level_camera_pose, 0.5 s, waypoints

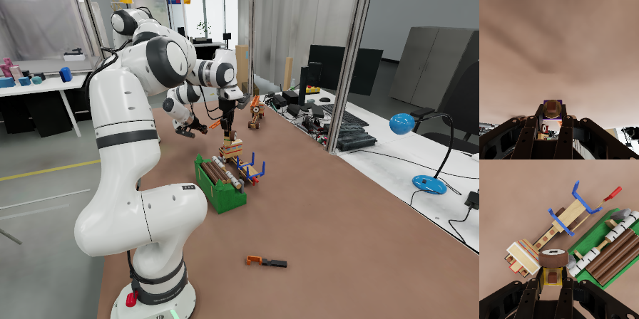R -56 483 1008, -1 100 -1, -25 -1 -97, 31. L -228 643 1361, 36 71 61, -87 1 50, 31. Camera 716, 0 53 85, 100 0 0
R486621502499600499475499403031 L443661590536571561413501550031

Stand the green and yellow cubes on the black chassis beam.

R490625507500600499435499424000 L443661590536571561413501550000
